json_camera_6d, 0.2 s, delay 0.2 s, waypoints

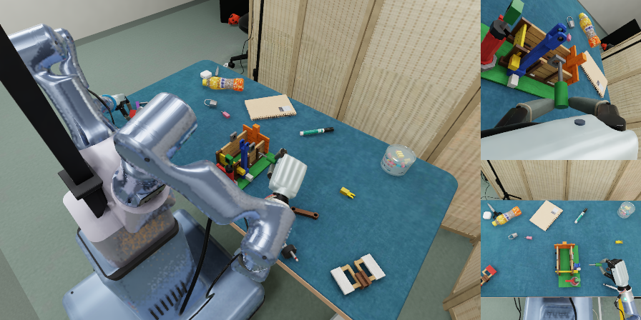R 102 5 825, -28 -32 90, 48 -86 -15, 15, tips -6 77 132, -4 117 138, -12 86 85, -30 85 81, -49 91 78. L -479 -196 1197, 34 58 75, -27 -70 66, 64, tips -8 53 136, -7 137 144, 5 86 86, 23 87 81, 41 93 79. Camera 780, 0 -68 -73
{"right": {"position": [0.102, 0.005, 0.825], "rotation": [-0.830, -0.391, -0.397, 0.481, -0.863, -0.154], "gripper": 0.015, "thumb": [-0.006, 0.077, 0.132], "index": [-0.004, 0.117, 0.138], "middle": [-0.012, 0.086, 0.085], "ring": [-0.030, 0.085, 0.081], "little": [-0.049, 0.091, 0.078]}, "left": {"position": [-0.479, -0.196, 1.197], "rotation": [-0.902, 0.425, 0.079, -0.272, -0.699, 0.662], "gripper": 0.064, "thumb": [-0.008, 0.053, 0.136], "index": [-0.007, 0.137, 0.144], "middle": [0.005, 0.086, 0.086], "ring": [0.023, 0.087, 0.081], "little": [0.041, 0.093, 0.079]}}

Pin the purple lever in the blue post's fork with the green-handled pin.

{"right": {"position": [0.102, 0.005, 0.825], "rotation": [-0.831, -0.390, -0.396, 0.479, -0.864, -0.154], "gripper": 0.000, "thumb": [-0.006, 0.077, 0.132], "index": [-0.004, 0.116, 0.138], "middle": [-0.012, 0.086, 0.085], "ring": [-0.030, 0.085, 0.081], "little": [-0.049, 0.091, 0.078]}, "left": {"position": [-0.480, -0.217, 1.179], "rotation": [-0.907, 0.413, 0.080, -0.263, -0.705, 0.659], "gripper": 0.019, "thumb": [-0.008, 0.053, 0.136], "index": [-0.007, 0.137, 0.144], "middle": [0.005, 0.086, 0.086], "ring": [0.023, 0.087, 0.081], "little": [0.041, 0.093, 0.079]}}
